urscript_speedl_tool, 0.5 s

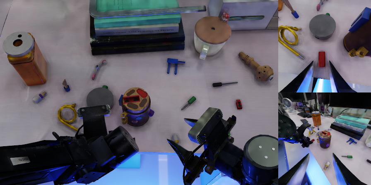R 86 557 204, -72 33 61, 65 0 76, 59. L -103 669 232, -8 79 61, 99 0 13, 34. Camera 682, -1 88 48, 100 1 0

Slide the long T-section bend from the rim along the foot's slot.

speedl(in_tool([0.000, 0.000, 0.000, 0.00, 0.00, 0.00]), a=5) # right
rq_move(81) # right
speedl(in_tool([0.001, -0.001, 0.001, 0.01, 0.01, 0.00]), a=5) # left
rq_move(224) # left
